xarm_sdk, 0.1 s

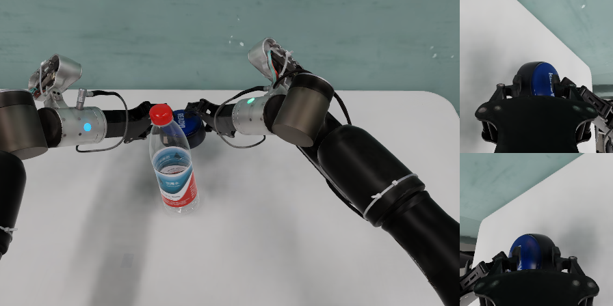R 632 75 108, 61 58 -55, -2 -68 -74, 42. L 629 153 110, 61 -58 -54, 1 -67 74, 42. Camera 98 23 578, 69 0 -73, -3 -100 -4
right.set_servo_cartesian([631.5, 75.1, 107.6, -126.6, -23.6, -29.7])
right.set_gripper_position(531)
left.set_servo_cartesian([629.4, 153.3, 110.4, 126.1, -23.7, 30.0])
left.set_gripper_position(530)

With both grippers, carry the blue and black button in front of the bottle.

right.set_servo_cartesian([628.2, 85.8, 118.7, -125.3, -23.6, -29.2])
right.set_gripper_position(520)
left.set_servo_cartesian([627.2, 144.6, 118.8, 125.1, -23.4, 29.5])
left.set_gripper_position(525)
